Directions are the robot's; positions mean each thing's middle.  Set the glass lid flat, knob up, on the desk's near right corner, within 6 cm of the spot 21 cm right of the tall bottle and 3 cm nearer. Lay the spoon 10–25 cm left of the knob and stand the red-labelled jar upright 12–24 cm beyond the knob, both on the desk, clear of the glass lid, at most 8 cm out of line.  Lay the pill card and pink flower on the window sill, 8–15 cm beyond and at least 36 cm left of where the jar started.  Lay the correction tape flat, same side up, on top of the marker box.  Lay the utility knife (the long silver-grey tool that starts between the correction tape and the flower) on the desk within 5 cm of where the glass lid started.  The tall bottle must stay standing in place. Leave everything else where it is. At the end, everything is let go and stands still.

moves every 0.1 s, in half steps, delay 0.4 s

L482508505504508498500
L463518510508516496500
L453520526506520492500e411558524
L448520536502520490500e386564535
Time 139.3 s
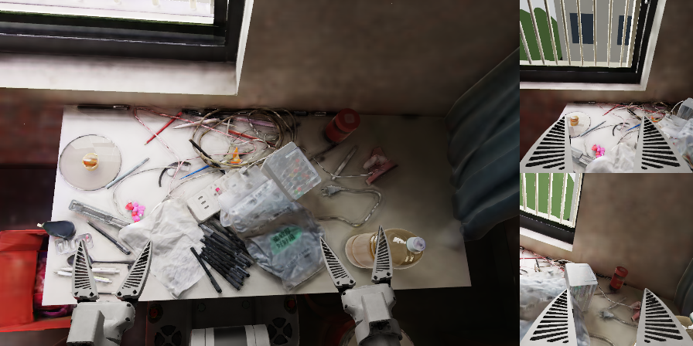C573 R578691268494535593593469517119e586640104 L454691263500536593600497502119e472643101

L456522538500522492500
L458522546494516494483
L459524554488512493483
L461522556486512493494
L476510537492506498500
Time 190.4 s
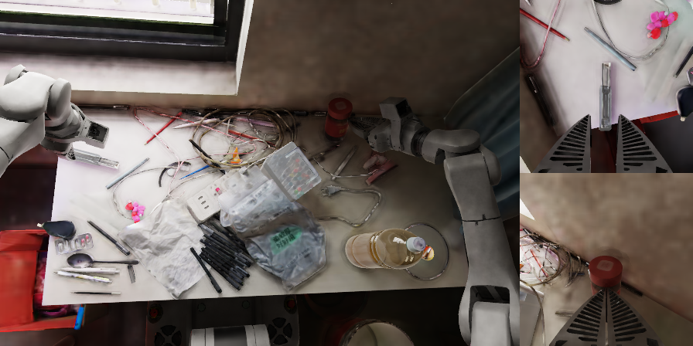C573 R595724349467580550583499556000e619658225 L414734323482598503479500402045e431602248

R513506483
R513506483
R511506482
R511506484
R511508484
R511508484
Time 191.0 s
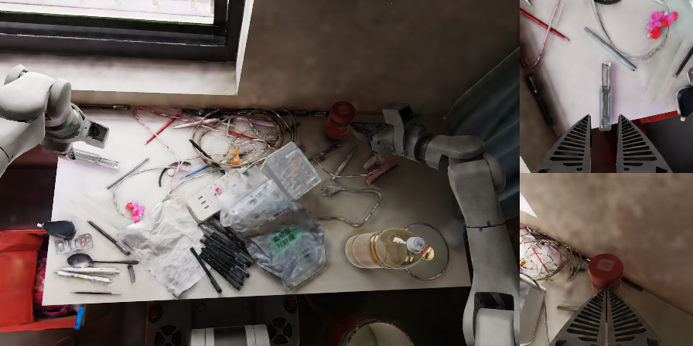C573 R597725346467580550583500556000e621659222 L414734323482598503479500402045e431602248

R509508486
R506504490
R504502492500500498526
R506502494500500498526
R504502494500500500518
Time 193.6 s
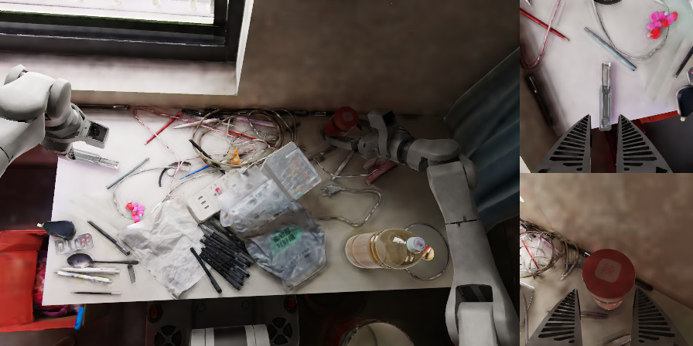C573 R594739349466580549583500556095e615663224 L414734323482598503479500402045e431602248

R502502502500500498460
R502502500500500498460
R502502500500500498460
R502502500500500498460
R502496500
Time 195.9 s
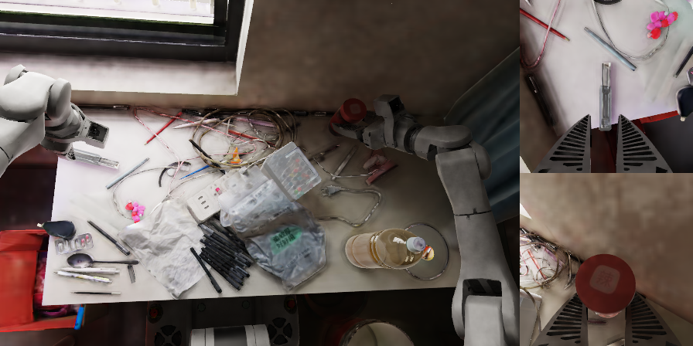C573 R593725351468580550583499555069e617659227 L414734323482598503479500402045e431602248

R552484450498506496490
R552486448500504494490
R555492444498504494490
R534500464
R534502464498502496490
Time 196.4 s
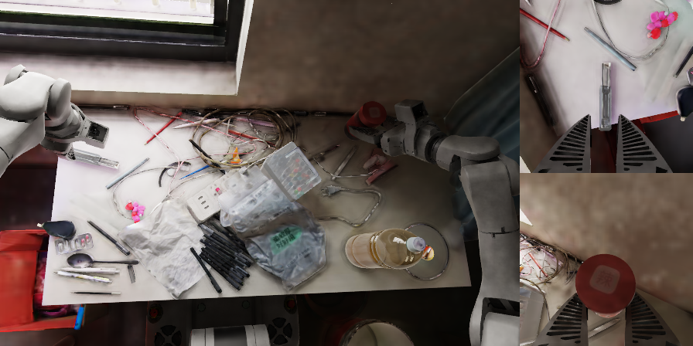C573 R602716344472580553587498549069e624658220 L414734323482598503479500402045e431602248

R540492454500502494490
R553498444498504492490
R530508459496502496490e526480463
R530508459496502494490e526478463
R546496454500502492490
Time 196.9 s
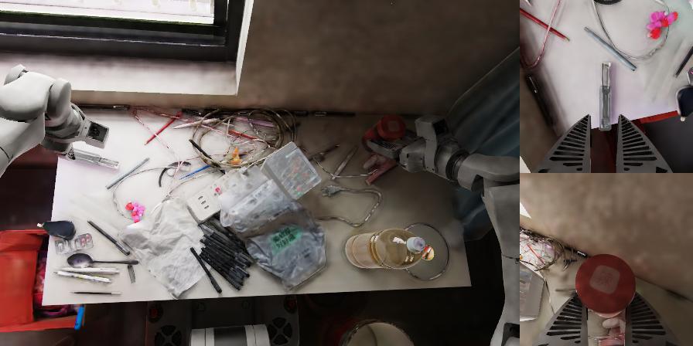C573 R612713335476581554588495547069e630656211 L414734323482598503479500402045e431602248

R553500444498504492490
R526516457496502496490
R528516457496502496490
R542506452498504494490
R549514442496506492490
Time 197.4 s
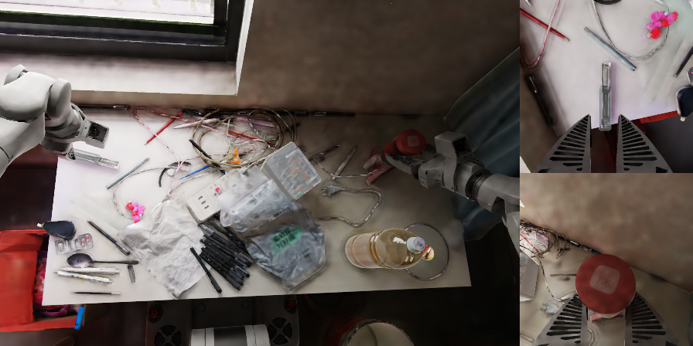C573 R623710325482582555589490544069e637652200 L414734323482598503479500402045e431602248

R528520457496504496490
R530526461496506498490
R544522460498508498490
R554528450498510496490
R530522467498506498490
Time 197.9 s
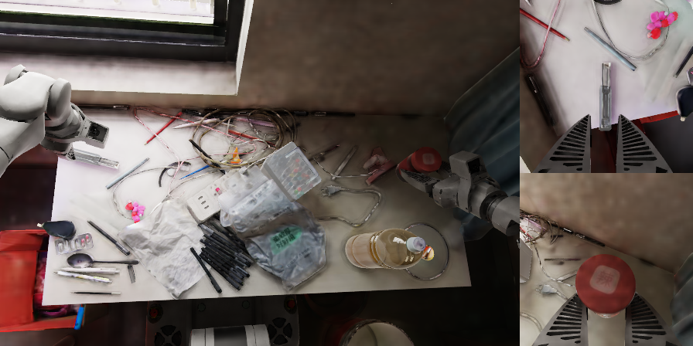C573 R634711313488583554590486541069e639651189 L414734323482598503479500402045e431602248

R523538485500512506490e495510482
R534552496502520510490e489522485
R536556494502520510490
R518552507505520514490
R507548518507520516490
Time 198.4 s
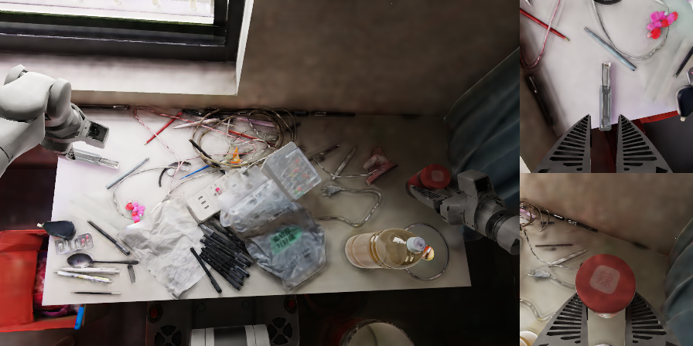C573 R643716304493584554593486534069e638654181 L414734323482598503479500402045e431602248

R503542518507518516490
R503518514506510508490
R498518508504504504490
R498522506502502504490
R500524504502504504490e496504498
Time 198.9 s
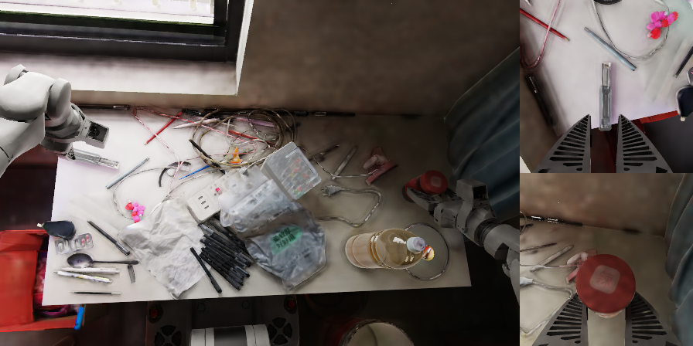C573 R649730304494582557598495517069e634661179 L414734323482598503479500402045e431602248

R502514506
R500514504
R500512502
R502508504502502502490
R502506504
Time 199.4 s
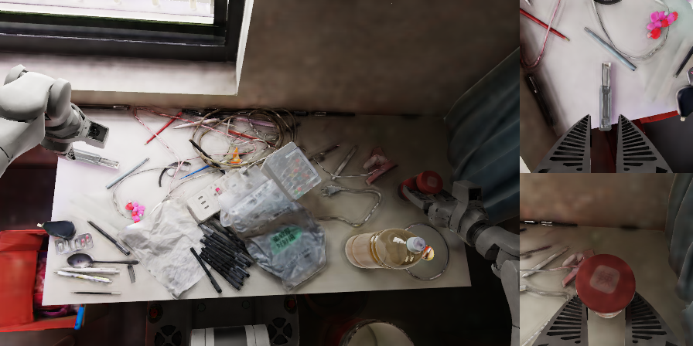C573 R649736306493581559599499513069e631665179 L414734323482598503479500402045e431602248

R502508504
R502510504
R504506504
R504500504500500498530
R504498504500500498530
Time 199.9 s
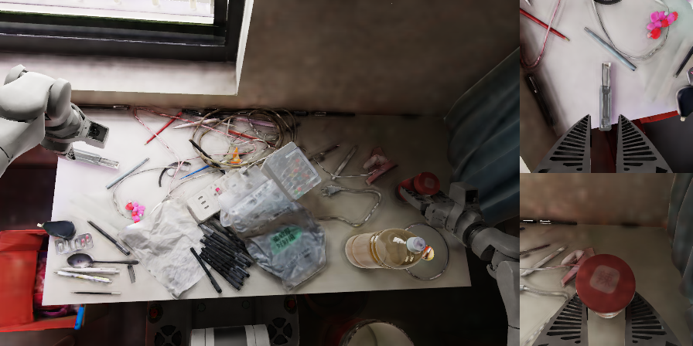C573 R648739305493580559599500512069e631666178 L414734323482598503479500402045e431602248

R504498502500500498526
R504502500500500498505
hold
hold
hold
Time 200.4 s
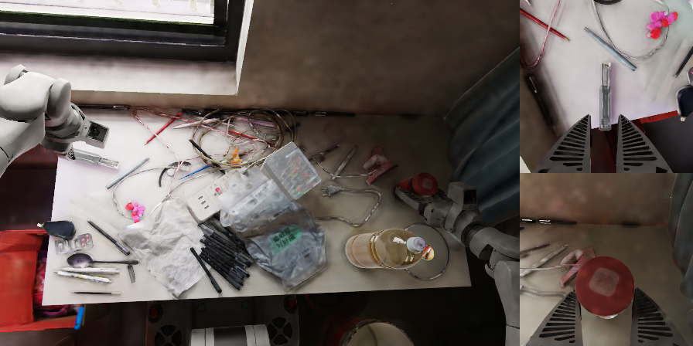C573 R648739306493580559599500512094e630666178 L414734323482598503479500402045e431602248

R502488500
R500476500
R502438498
R498408498
R488404499502492502496
R476412501504486504500
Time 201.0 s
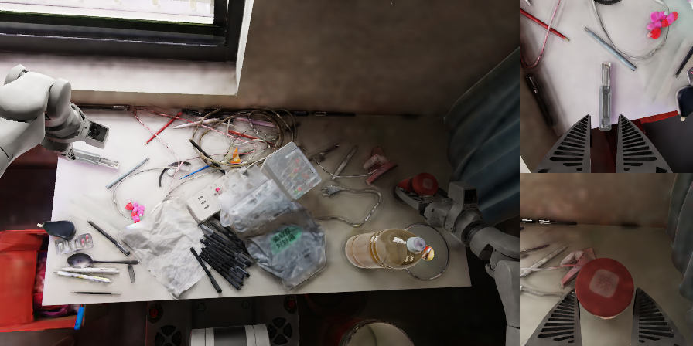C573 R649738306494580559599499512097e631665178 L414734323482598503479500402045e431602248

R454442506504484504491
R435468511506482504493
R427476515506482506500e510484496
R447484512504488504500e510484498
R451488510504488502494
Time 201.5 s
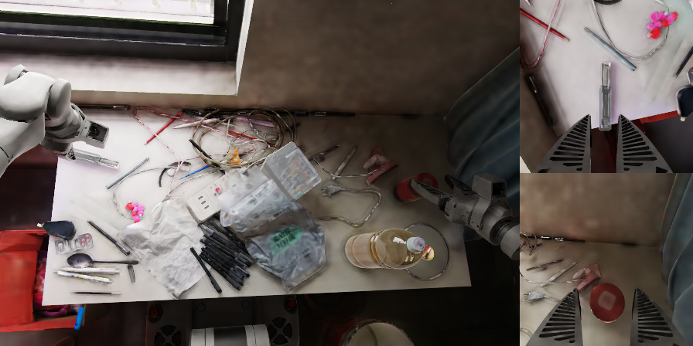C573 R646717307489578561598500518091e635659179 L414734323482598503479500402045e431602248

R435486511504486504494
R423484512504486504500
R443484513504490502500
R445484513504492502493
R433484513504490504493
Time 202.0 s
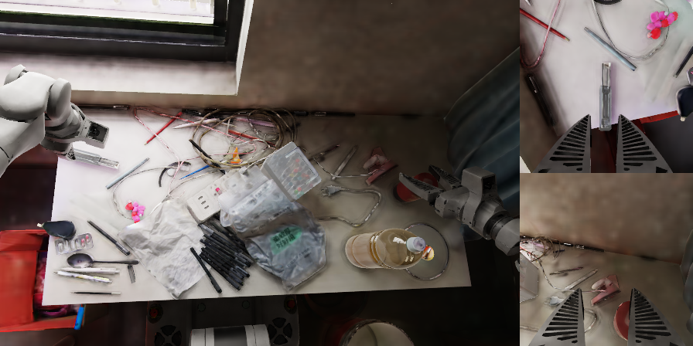C573 R632712310479575563595502530081e637657179 L414734323482598503479500402045e431602248

R423484512506486506500
R448488510504490504500
R444488509504490504494
R430488509504488504494
R423484510506488504500
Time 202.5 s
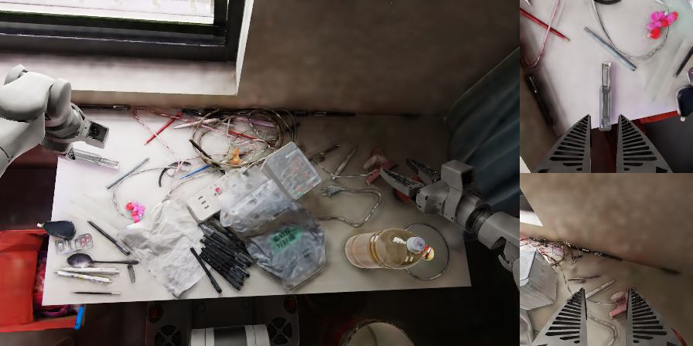C573 R616709313472573563592502539072e636657181 L414734323482598503479500402045e431602248

R446486509504492502500
R444488507504490504493
R432490507504488504493
R422488506506486504500
R446486507506490502500
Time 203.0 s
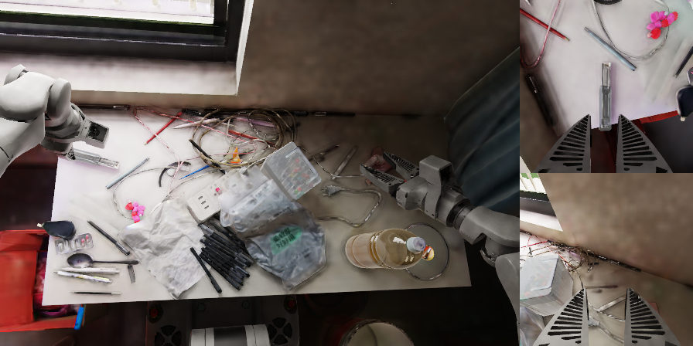C573 R601707315464570562588503547066e635659184 L414734323482598503479500402045e431602248

R446490504504490504494
R434494501504488504494
R424490502506486504500
R446490504504490504500
R448490502504490504493
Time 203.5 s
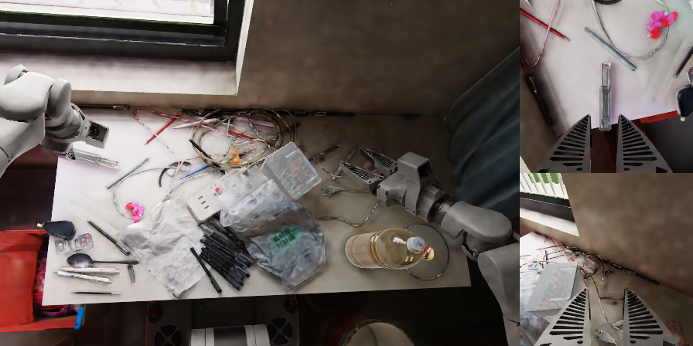C573 R586706316457567560583504556057e634660186 L414734323482598503479500402045e431602248

R434494499506486504493
R424494496506484504500
R448492500504490502500
R448494498506490502494
R436500493506486504494
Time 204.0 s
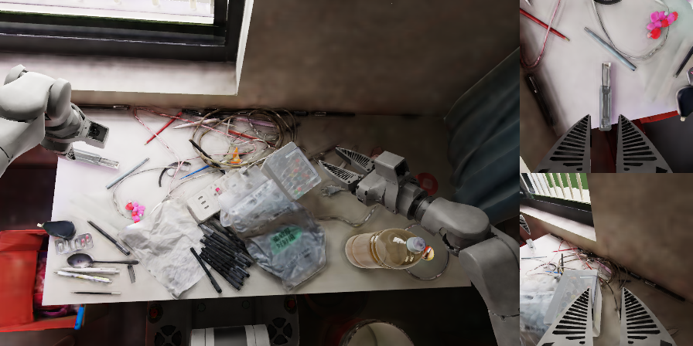C573 R572706316450564558578504563049e633661189 L414734323482598503479500402045e431602248

R426500491506484504500
R452494498504488502500
R450496494504488504493
R440502489506486504493
R431504483506484504500
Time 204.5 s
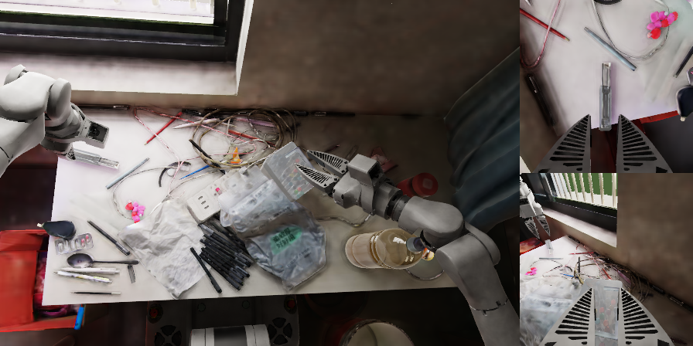C573 R554707313440561553568504573040e631664191 L414734323482598503479500402045e431602248

R452500490504490502500
R451500488504488504494
R439506481504484504494
R435508479504484504500
R457502488504490502500
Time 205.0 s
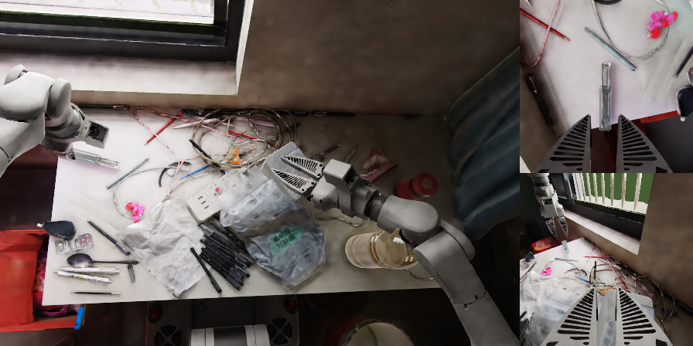C573 R539708310433557547559503581032e628666193 L414734323482598503479500402045e431602248

R455504486504490502494
R443510475504486504494
R435510471504484504500
R457506484502490502500
R457504482502490502500
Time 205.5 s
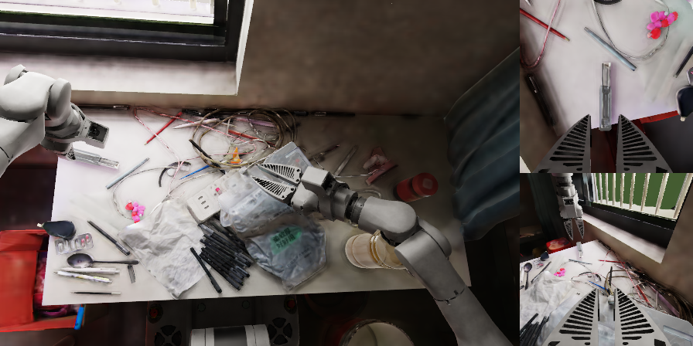C573 R526711305426554540549502587025e625669195 L414734323482598503479500402045e431602248

R447512474502488502500
R439514467502486504500
R457508480502490502500
R457510480502490502500
R447516472502488502500
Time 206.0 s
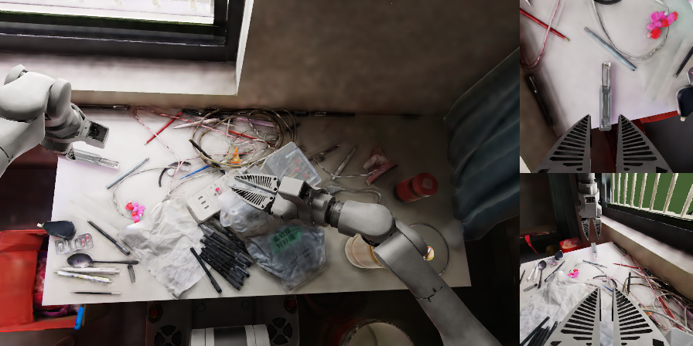C573 R512714297421552533539502592020e621672197 L414734323482598503479500402045e431602248

R442516465502488502500
R459508478502492502500
R459508478502492502500
R449516470502490500500
R440518465502488500500
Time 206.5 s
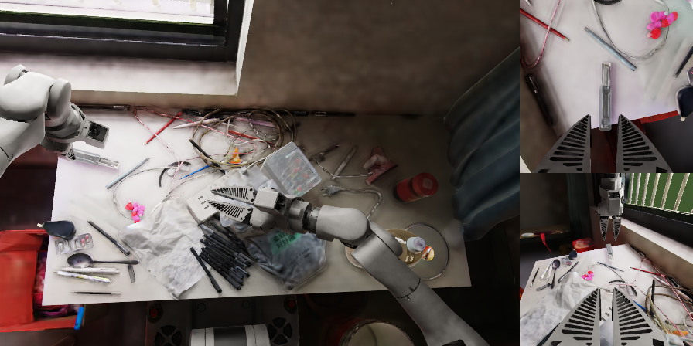C573 R500718290418550525530501595020e617676198 L414734323482598503479500402045e431602248

R457510478502492502500
R459508478500492502500
R449518470500490500500
R439518467502490500500
R457510478
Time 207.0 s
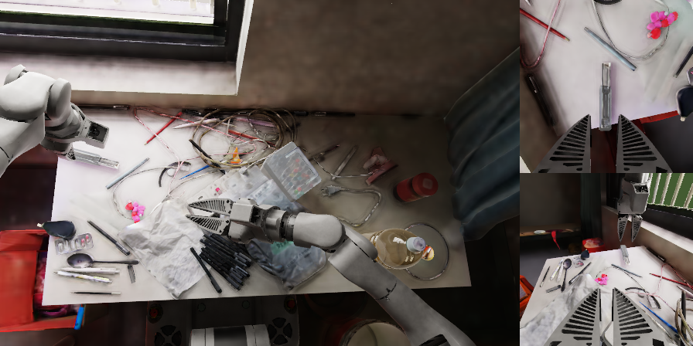C573 R486723281415549518521500598020e611679199 L414734323482598503479500402045e431602248

R457508480500496498500
R447516474500494498500
R439518471500494498500
R459514482
R457512482500496498500
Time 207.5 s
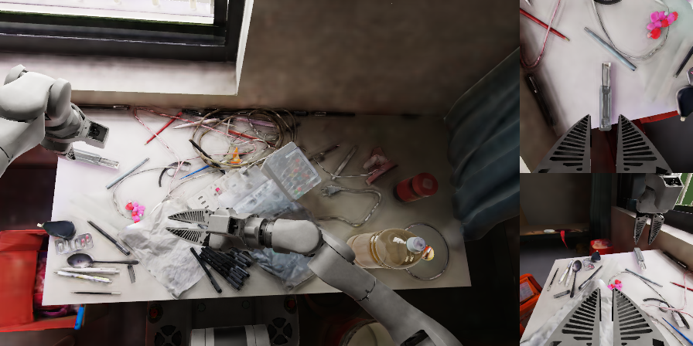C573 R475726274414549513514499599020e605682199 L414734323482598503479500402045e431602248

R447520476500494496500
R439520473500494496500
R457512484e462510498
R455512486500498498500e458510498
R445520475498498496500
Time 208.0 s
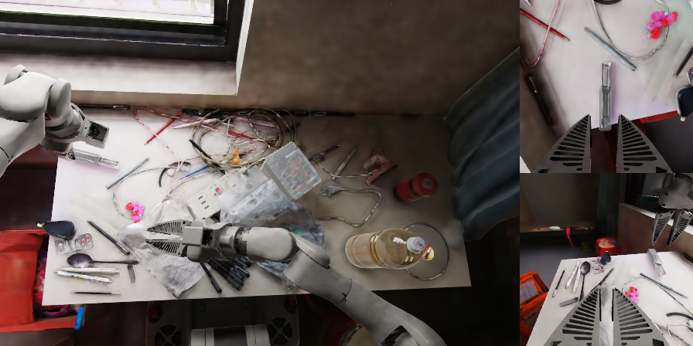C573 R461731266414551508509499600020e596685201 L414734323482598503479500402045e431602248

R435522471498496494500
R455512486
R454514490500500496500
R449522486500500494500
R449518484500498494500
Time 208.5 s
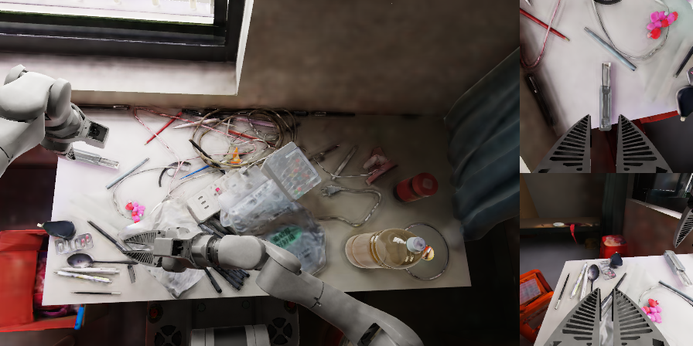C573 R449735260415553506506499600020e587687201 L414734323482598503479500402045e431602248

R458514490
R470510495500500496500
R478512497498500494500
R482516499498500494500
R486516499
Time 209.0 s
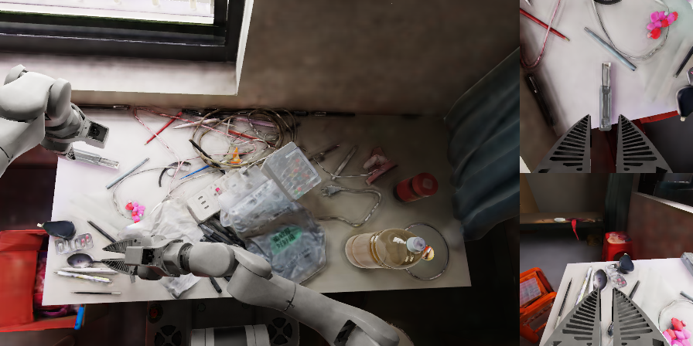C573 R436740255418557504504499600020e575687203 L414734323482598503479500402045e431602248

R488512499500500496500
R490510500
R492508502500498496500
R494510500
R494508500
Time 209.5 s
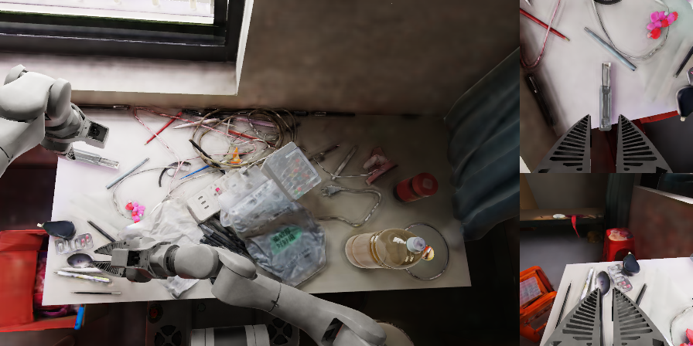C573 R430743254420559503504500600020e569686204 L414734323482598503479500402045e431602248

R494510498500500496500
R494506500
R498504502
R502504504
R502504502
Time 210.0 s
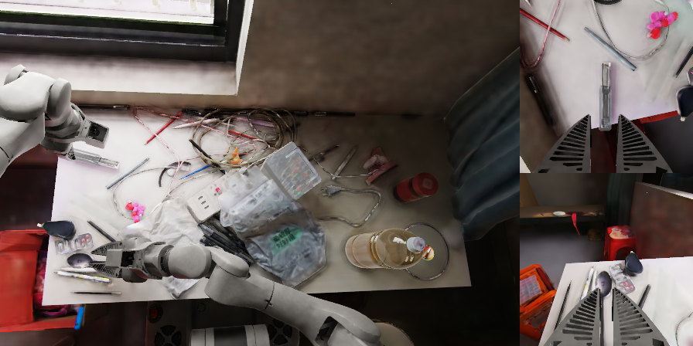C573 R428745253421561503503500600020e566686205 L414734323482598503479500402045e431602248

R502504502
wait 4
R502516500
R500532498500504500500
R498528494
R499520486
R498512490
R498512492
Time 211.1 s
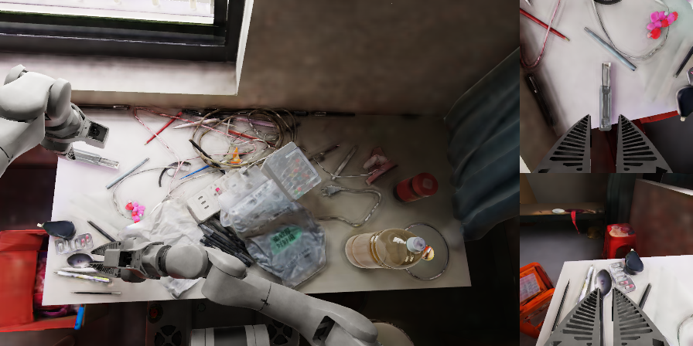C573 R428748254422562503504499600020e565685205 L414734323482598503479500402045e431602248

R498512494
R498510494
R498506496500500500490
R498502496500500500490
R498500496500500500489
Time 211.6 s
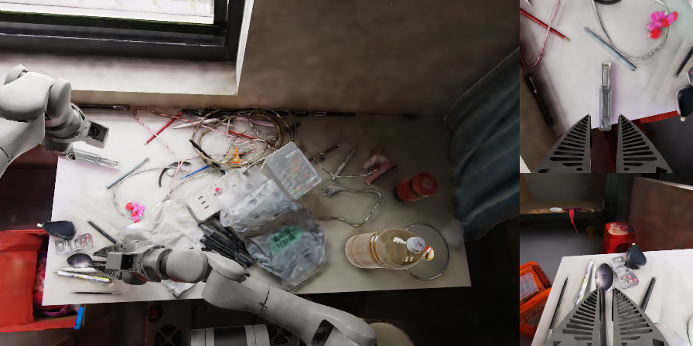C573 R428752252422562504505499600020e565686202 L414734323482598503479500402045e431602248

R498500496500500500491
R498502496498500502494
R500502496498500502495
R500494496498500500495
R502486498
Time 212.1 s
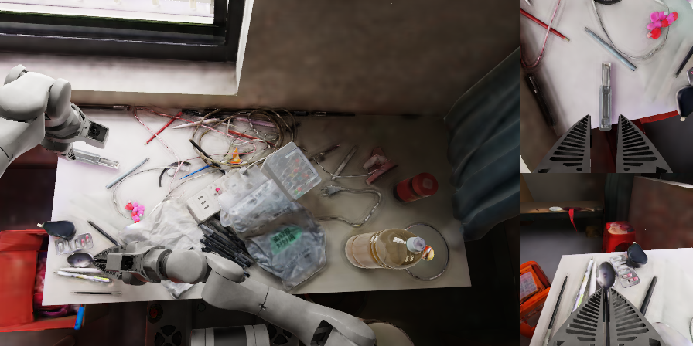C573 R428753252422562505505499600007e564686202 L414734323482598503479500402045e431602248

R500470498
R500454502
R500448500
R500450500
R500470500
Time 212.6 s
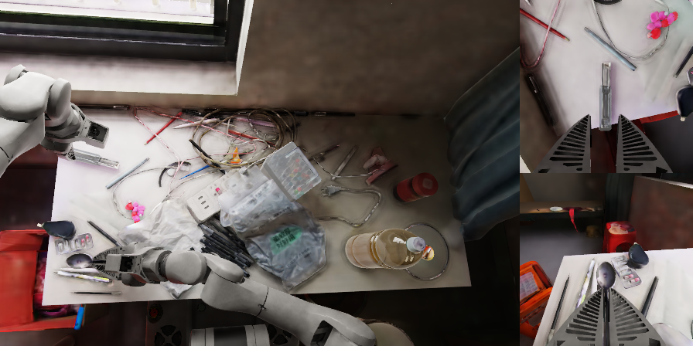C573 R428752252422563504505499600007e564686202 L414734323482598503479500402045e431602248

R500486500
R500494498
R500496498
R500496498
R500496498
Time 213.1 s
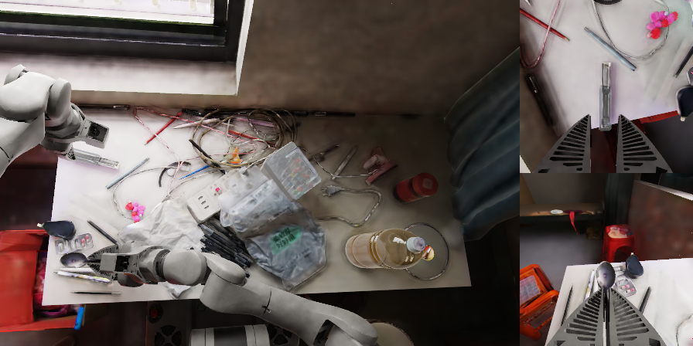C573 R428743252422562505505499600007e565686203 L414734323482598503479500402045e431602248

R500496498
R500494498
R498494498
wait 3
R510482504496502508494
R521466513493506514494
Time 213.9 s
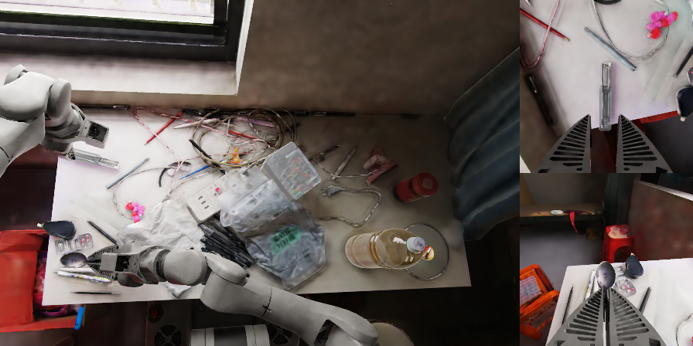C573 R428742252422562504505499600007e565686204 L414734323482598503479500402045e431602248

R543468518493508516494
R555472519493508514494
R563476521493508514494
R538486508496504510494
R540490506496504508494
R553476512495506512494
R565476517495508514494
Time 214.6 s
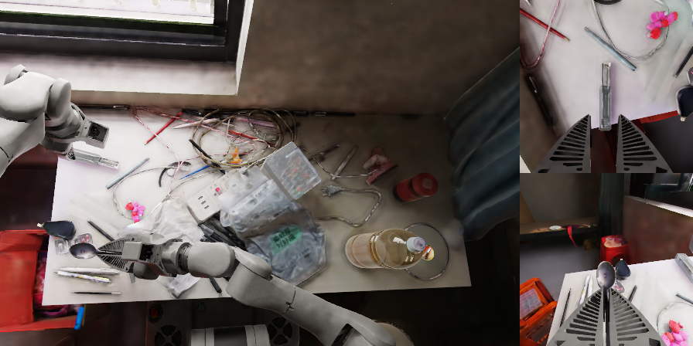C573 R436734258416553507511505599007e574688200 L414734323482598503479500402045e431602248

R542490504496504508494
R544490500498504508494
R556476507497508512494
R568480507495510514494
R542490496496504508494
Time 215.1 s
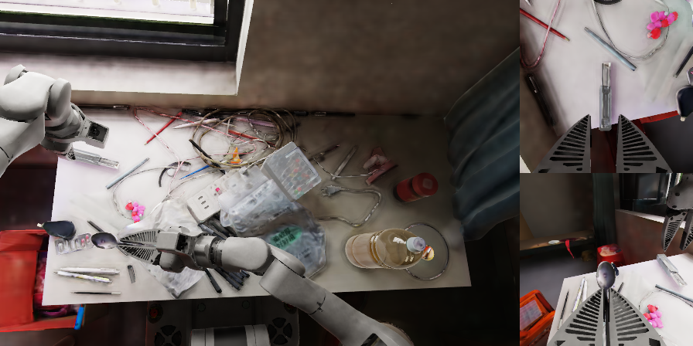C573 R449729262411545509516510598007e586688195 L414734323482598503479500402045e431602248

R544490492498506508494
R558476497497510514494e533496445
R568480493495510514494e535492438
R541492486496504508494
R541492484498506508494
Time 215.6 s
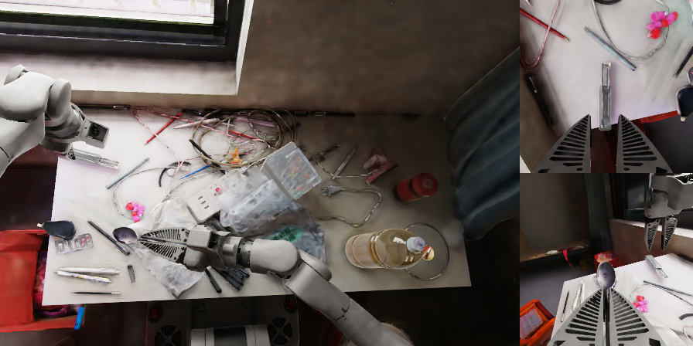C573 R461723265408537514521514597007e595688187 L414734323482598503479500402045e431602248

R557478487497510512494
R565480479497512514494
R541492480498506508494
R541494476498506508494
R557482477500510510494
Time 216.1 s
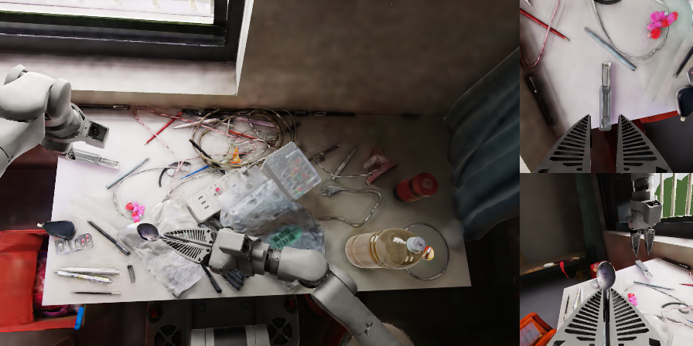C573 R475718265406528521527518595007e602686176 L414734323482598503479500402045e431602248

R564486467499510512494
R539494472498506508494
R541498472498506506494
R557492471502508506494
R564492461502508508494
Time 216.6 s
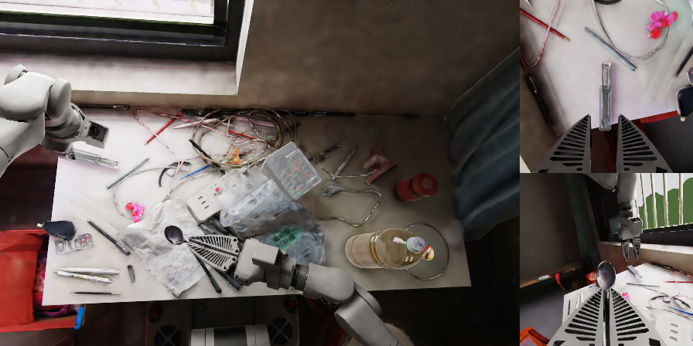C573 R490713262406519529533521592007e610680163 L414734323482598503479500402045e431602248

R537498470498504506494
R539504472498504502494
R557500471502506502494
R564502461500506504494e506464446
R541506472e500478464
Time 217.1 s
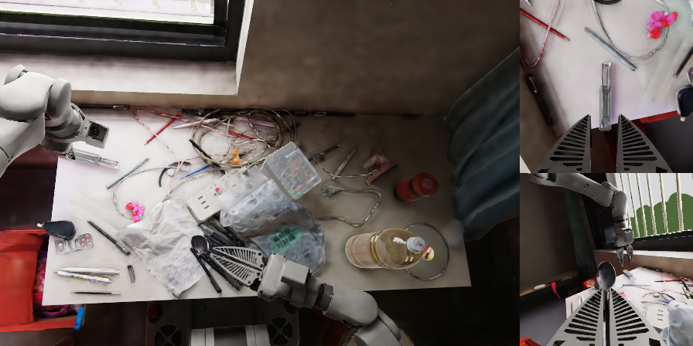C573 R503710256408513536538523590007e615673150 L414734323482598503479500402045e431602248

R541506474500504502494
R559504473
R568510467500504500494
R541510476
R541512478500502498494
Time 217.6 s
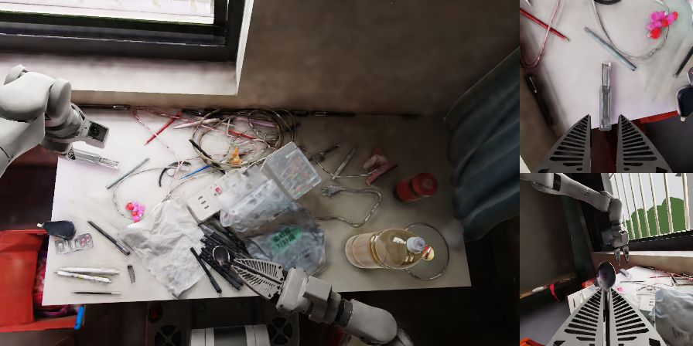C573 R515710250409511539541523588007e617667142 L414734323482598503479500402045e431602248

R559512479502502496494
R569516475502502494494
R543512480
R543514484500500496494
R559518485500498494494
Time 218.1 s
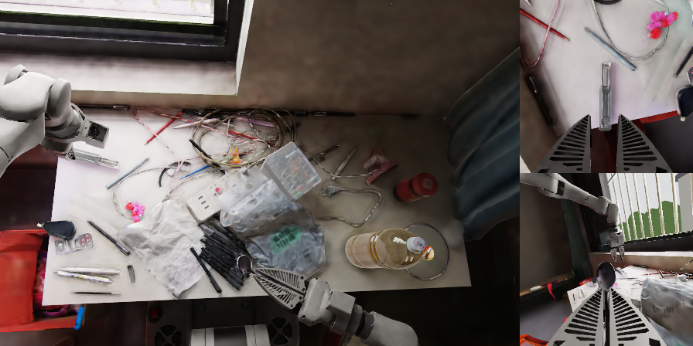C573 R529712245410511542544521588007e619661136 L414734323482598503479500402045e431602248

R569522483500498492494
R545514486
R545516490500498494494
R558520491502498490494
R568524491503498488494
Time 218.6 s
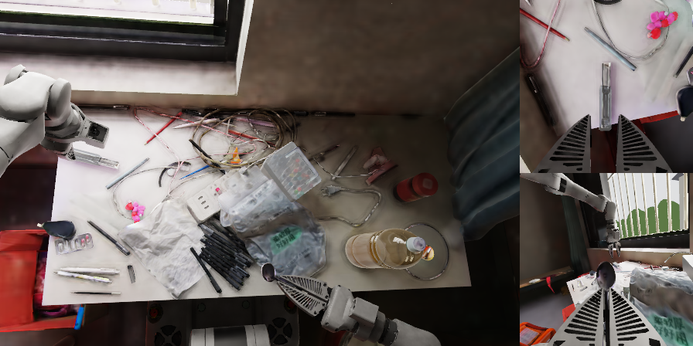C573 R543715241411515542544517588007e622657135 L414734323482598503479500402045e431602248

R543516490500498494494
R544518496500498492494
R560524497503496488494
R568526499503496486494
R544516502502498492494
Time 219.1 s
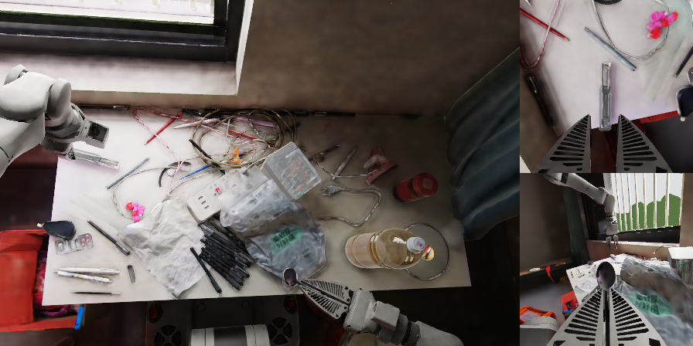C573 R557720239411521541544513589007e624655136 L414734323482598503479500402045e431602248

R544518502502496492500
R558524505503494486500e529488531
R568526509505496484500e534482536
R542520502502496490498
R542522502503496488498
